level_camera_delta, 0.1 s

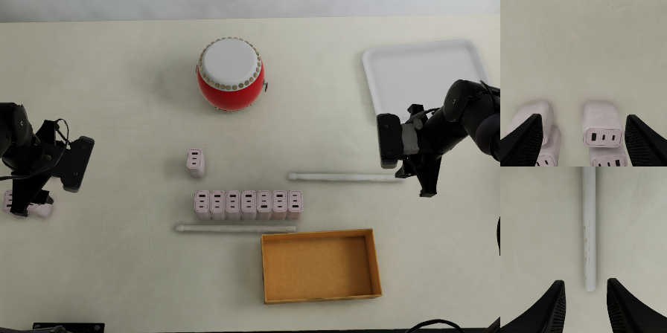R 270 766 316, -17 99 1, 1 0 100, 29. L -358 751 279, -6 100 0, -16 -1 -99, 60. Camera 858, -1 93 38, 100 1 0

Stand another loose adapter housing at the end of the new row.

R500500500500500500501 L450522486501505502502
